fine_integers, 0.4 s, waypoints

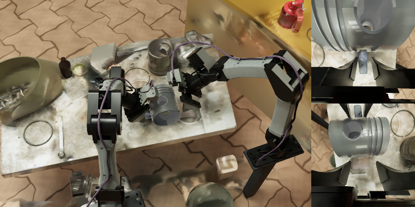R 303 -64 69, 16 65 -74, 98 -21 3, 87. L 317 96 27, -13 -67 -73, -99 16 3, 47. Camera -417 322 1273, 51 -20 -84, -35 -94 1
30261,-6420,6902,-20027,-16384,-8013,8661,31682,9645,2704,16149,-18804,6121,4686

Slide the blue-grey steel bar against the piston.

28598,-11209,11640,-19861,-16977,-6945,8700,32314,11261,3366,16758,-19034,5882,5210
